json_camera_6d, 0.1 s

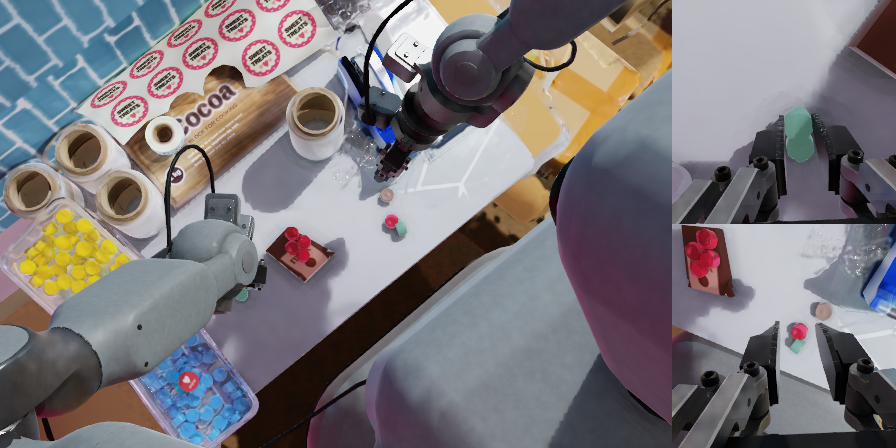R 67 -73 1176, -24 35 91, 53 -74 43, 26. L -141 83 1265, 0 17 99, 100 8 -1, 18. Camera 1280, 0 -17 -99
{"right": {"position": [0.067, -0.073, 1.176], "rotation": [-0.815, -0.579, 0.004, 0.526, -0.737, 0.425], "gripper": 0.026}, "left": {"position": [-0.141, 0.083, 1.265], "rotation": [0.077, -0.983, 0.167, 0.997, 0.076, -0.010], "gripper": 0.018}}

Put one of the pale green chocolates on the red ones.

{"right": {"position": [0.067, -0.073, 1.176], "rotation": [-0.816, -0.578, 0.003, 0.525, -0.738, 0.425], "gripper": 0.027}, "left": {"position": [-0.132, 0.073, 1.244], "rotation": [0.085, -0.982, 0.167, 0.996, 0.085, -0.009], "gripper": 0.010}}
